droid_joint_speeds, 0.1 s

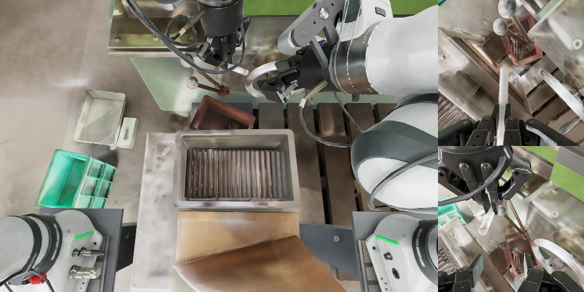R joints 56 -18 -7 -166 13 186 -14, 342 -73 298, 41 47 -78, 75 -66 -1, 57. L joints -42 6 -3 -122 -5 129 -88, 390 21 277, -4 -6 -100, 72 -69 2, 12. Camera 62 23 723, 29 2 -96, 1 -100 -2

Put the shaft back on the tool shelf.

[-0.36, -0.20, 0.04, -0.03, -0.05, -0.47, -0.09, 0.37, 0.13, -0.11, 0.08, -0.24, 0.14, 0.29, 0.48, 1.00]
